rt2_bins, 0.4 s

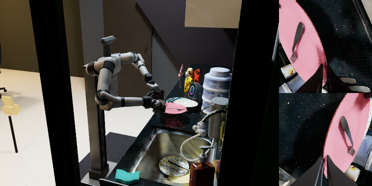R 487 -43 88, 23 66 -71, 24 67 70, 7. L 432 123 83, 54 -40 -74, -61 43 -67, 6. Base. Camera 862 -1637 827, -31 89 -34, 94 33 0

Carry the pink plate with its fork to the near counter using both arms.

0 105 125 111 130 127 127 255 106 126 112 131 127 126 255 128 128 128
